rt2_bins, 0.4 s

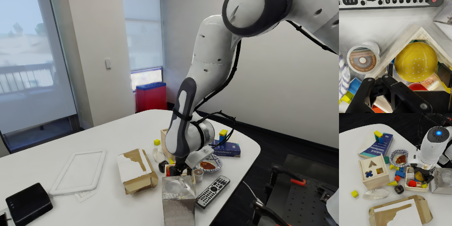R 527 0 41, 0 0 -100, 14 99 0, 75. Camera 155 518 612, 60 -71 -37, -77 -63 -4

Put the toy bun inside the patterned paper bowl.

0 128 128 128 128 128 128 38
